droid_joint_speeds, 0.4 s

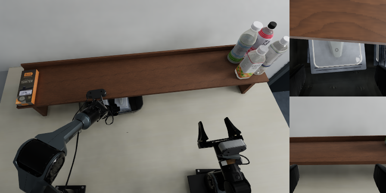R joints 4 2 0 2 4 0, 190 -290 242, 100 6 1, 6 -100 -3, 100. L joints -25 106 -60 23 35 -53, 354 151 72, 37 4 -93, 8 -100 -1, 89. Camera -3 9 902, 45 -7 -89, -11 -99 2

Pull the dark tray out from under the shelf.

[0.00, 0.00, 0.00, 0.00, 0.00, 0.00, 0.00, -0.03, -0.10, 0.04, -0.33, 0.21, 0.23, 0.12]
